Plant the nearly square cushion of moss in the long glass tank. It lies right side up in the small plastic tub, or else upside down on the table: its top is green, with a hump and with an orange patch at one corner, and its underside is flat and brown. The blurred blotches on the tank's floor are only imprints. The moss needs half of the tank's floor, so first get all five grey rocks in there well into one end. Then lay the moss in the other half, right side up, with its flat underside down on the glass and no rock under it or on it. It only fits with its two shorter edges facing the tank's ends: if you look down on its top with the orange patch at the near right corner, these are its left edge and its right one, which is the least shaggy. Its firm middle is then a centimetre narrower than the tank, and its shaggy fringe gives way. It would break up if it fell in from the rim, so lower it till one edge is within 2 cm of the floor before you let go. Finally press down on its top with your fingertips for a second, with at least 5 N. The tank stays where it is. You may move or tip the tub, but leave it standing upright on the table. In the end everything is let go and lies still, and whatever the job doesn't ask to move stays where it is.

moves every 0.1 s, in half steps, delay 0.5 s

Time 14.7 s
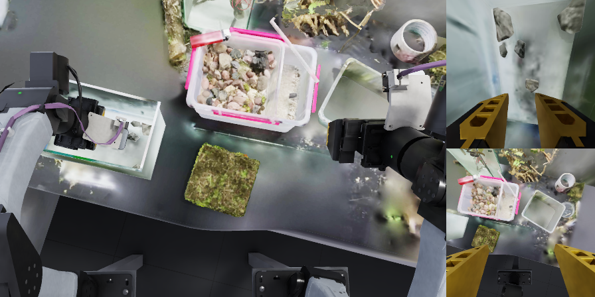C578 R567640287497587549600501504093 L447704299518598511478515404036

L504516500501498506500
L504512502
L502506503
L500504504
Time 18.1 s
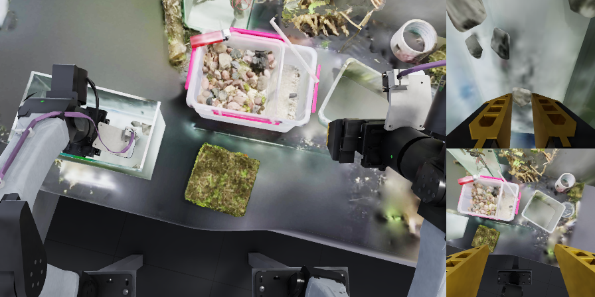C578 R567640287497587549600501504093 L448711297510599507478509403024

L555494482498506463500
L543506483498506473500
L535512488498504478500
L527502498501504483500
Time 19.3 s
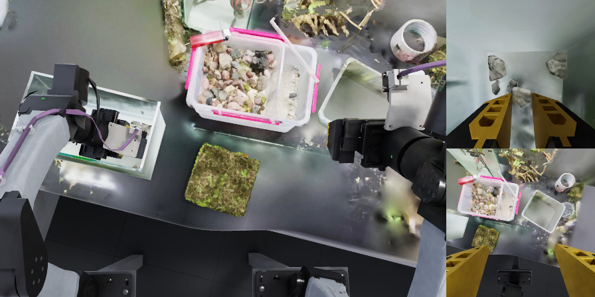C578 R567640287497587549600501504093 L462709294541591502478511403024

L513490494499502491500
L508478497500502493500
L503466498501502494500
L489432502504502502500
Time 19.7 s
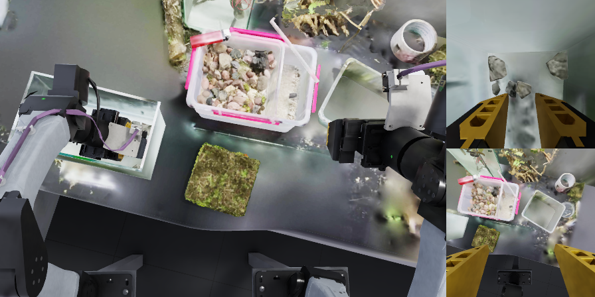C578 R567640287497587549600501504093 L462709294541591502478511403036

L478398507506500510500
L471360511512498519500
L470336505515498524500
L478332490513496525500
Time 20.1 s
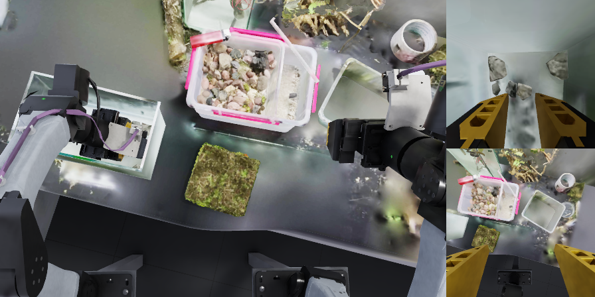C578 R567640287497587549600501504093 L462709294541591502478511403036

L488338477511494526500
L499372468507494519500
L499400465504494514500
L493436466499494510500
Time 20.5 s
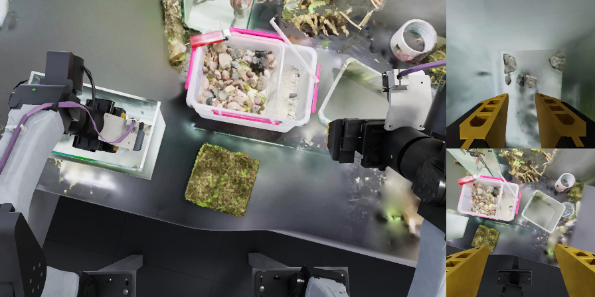C578 R567640287497587549600501504093 L460698298535593507478515404036

L492458472499496506500
L495466477
L497466480
L498466482
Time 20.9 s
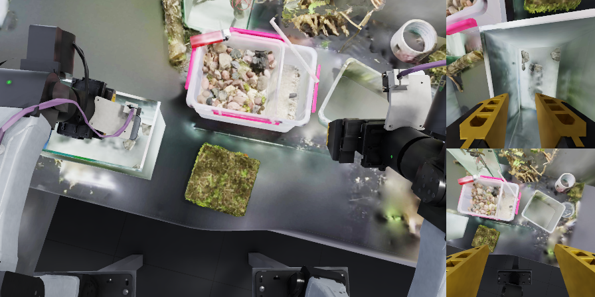C578 R567640287497587549600501504093 L459677300525595517477523405036

L499466484
L499466484
L499466484
L499466484
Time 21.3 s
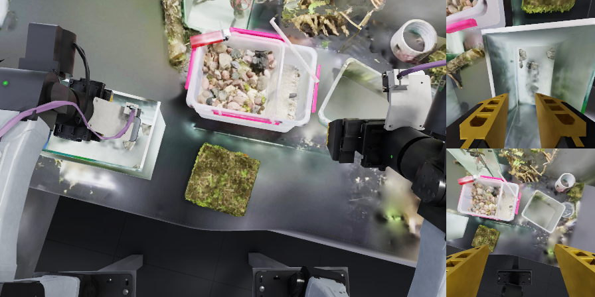C578 R567640287497587549600501504093 L459675298521597515478520405036

L499466484
L500468488
L500476493
L501488497
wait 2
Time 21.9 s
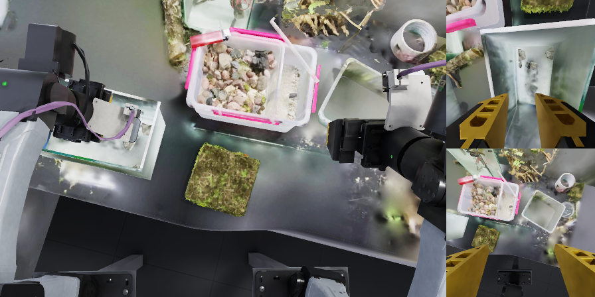C578 R567640287497587549600501504093 L458674297521597515478520405036

hold
hold
L515496498
L526496493
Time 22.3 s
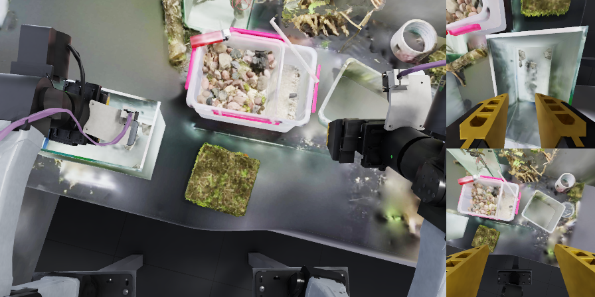C578 R567640287497587549600501504093 L458671296521596517478522405036

L553496483499500503500
L568494477
L563494477
L562496475499492503500
L562500475499490506500
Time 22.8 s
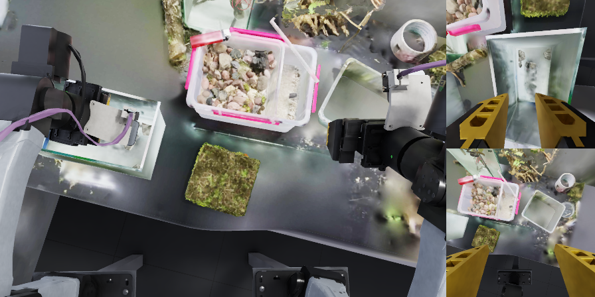C578 R567640287497587549600501504093 L460670296521596516477521405036

L565502476499492506500
L570514476496494509540
L565524479496492512540
L556530484494492513522
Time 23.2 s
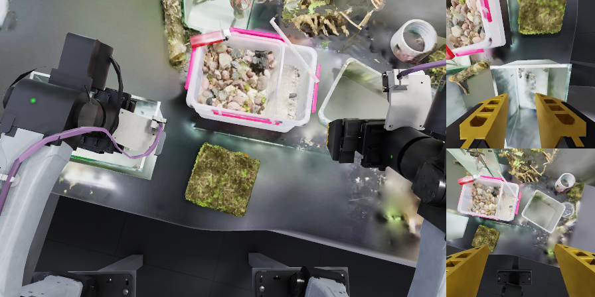C578 R567640287497587549600501504093 L472669292521596516475521406036

L546556490491494515500
L536578494487496520500
L528580496487498520500
L521596499488500519500
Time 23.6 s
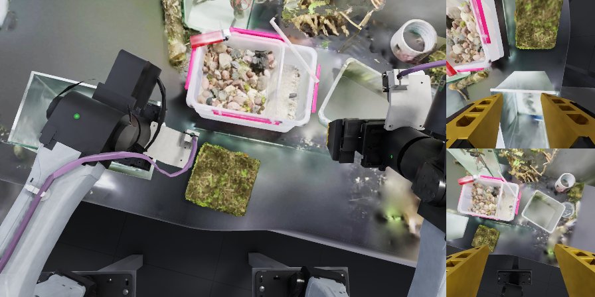C578 R567640287497587549600501504093 L484669286518597515473519406075

L509602504489500516500
L504598507491500515500
L505588511493502511500
L505578511495502508500
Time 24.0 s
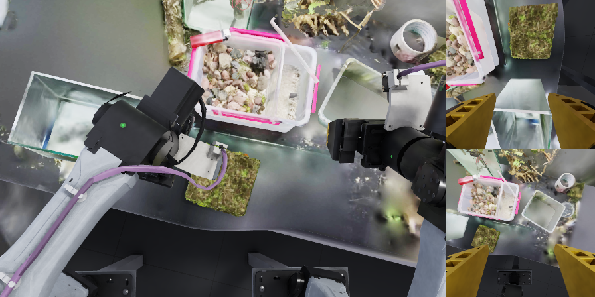C578 R567640287497587549600501504093 L491674283512599511472514405075

L501572509495504508500
L501566509495504508500
L500562507495504508500
L499556506497504507500
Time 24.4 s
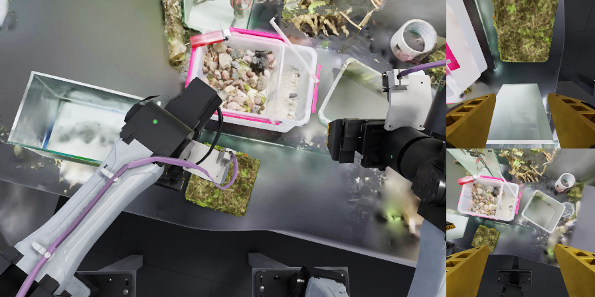C578 R567640287497587549600501504093 L493686281504600504470505405075

L498554504497504507500
L498554504494504506500
L498556504494504506500
L497556502494506506500
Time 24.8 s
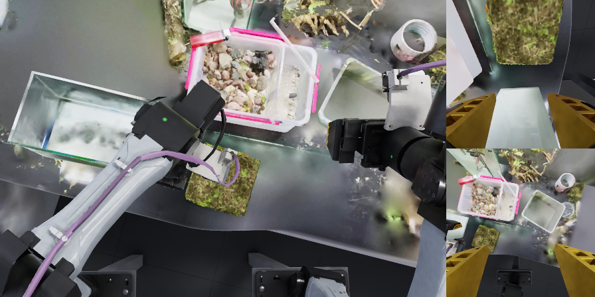C578 R567640287497587549600501504093 L493691282503600502470503405075

L496548500494506506500
L496542500496504505500
L496538500496504505500
L496536500496504505500
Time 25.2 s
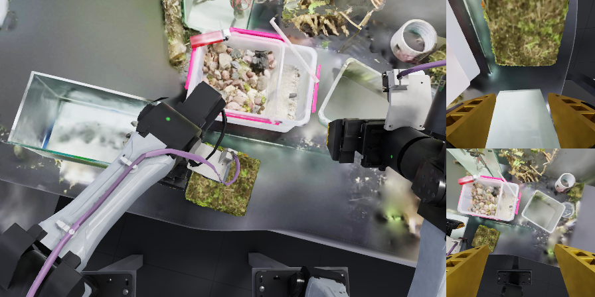C578 R567640287497587549600501504093 L493694282502600502470502405075

L494536499496504505500
L494536499496504505500
L494536499496504505500
L494536499496504505500
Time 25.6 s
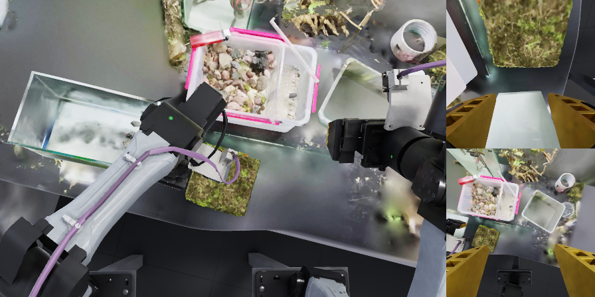C578 R567640287497587549600501504093 L494695283502600501470502405075

L494536499496504505500
L496532500496504505500
L498520501
L499506503
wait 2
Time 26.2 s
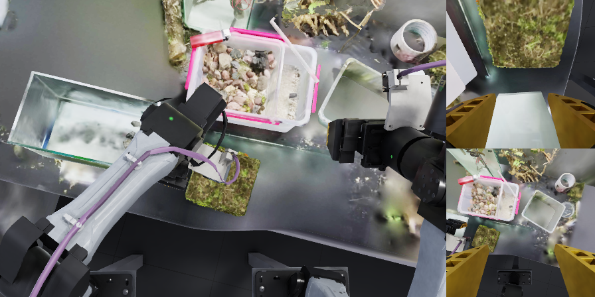C578 R567640287497587549600501504093 L493697282501600501470501405075

hold
L499510498
L499520498
L501542494500498500500
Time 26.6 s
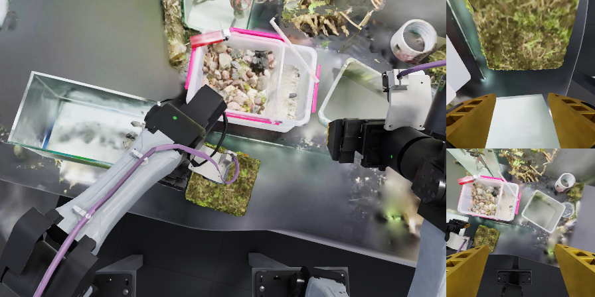C578 R567640287497587549600501504093 L493700282500600499469499405075

L506560494500496500500
L516562488500486500500
L527554486502478499500
L538530478505464497500
L544514473505452497500
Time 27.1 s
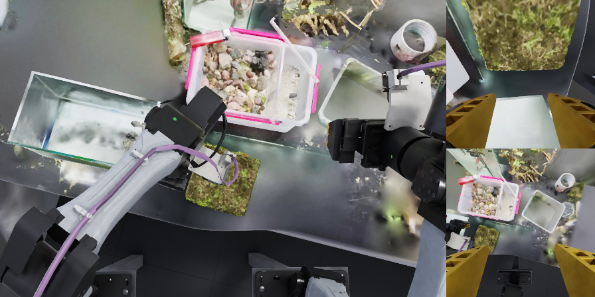C578 R567640287497587549600501504093 L493702282499600499468499405075

L545506470503444498500
L544500468503438498500
L542500469502436499500
L540500470502434499500
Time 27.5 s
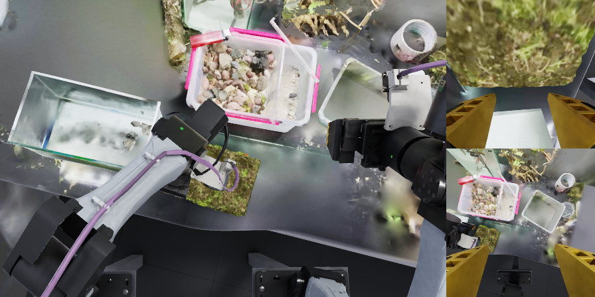C578 R567640287497587549600501504093 L495711278498600498474497404075

L541500475502434499500
L543500478502434499500
L546498483502434499500
L552494489503434498500
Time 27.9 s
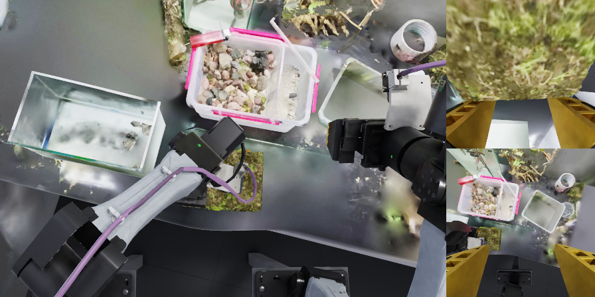C578 R567640287497587549600501504093 L502712273499600499497499400075

L553488495504438495500
L551486494505444497500
L534484493508466495495
L522482493516488495495
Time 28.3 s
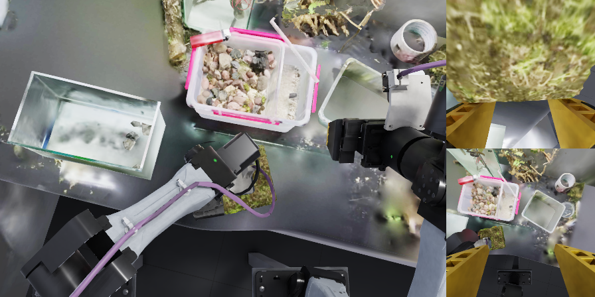C578 R567640287497587549600501504093 L507713268497600498524499403075

L508478495522510493492
L501472497528524492492
L498458501532536487494
L505450508535542485500
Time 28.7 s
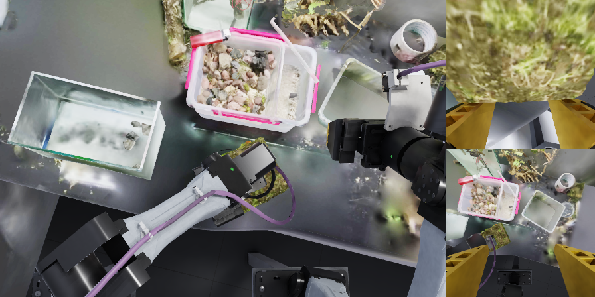C578 R567640287497587549600501504093 L514713266499600500546500411073

L508452509537546484500
L508458509535548485500
L507460507535550485500
L508458509535550485500
